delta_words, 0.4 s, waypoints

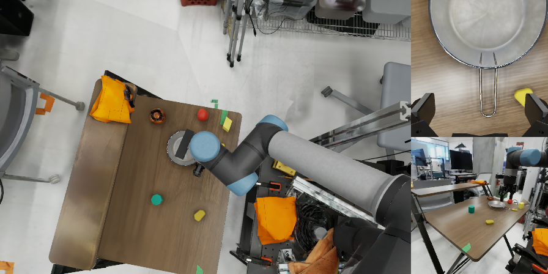R -4 941 95, 0 100 0, 38 0 92, 85. Camera 1025, 0 98 18, 100 0 0

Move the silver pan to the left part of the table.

R left 1 up 1 away 10 tipaway 0
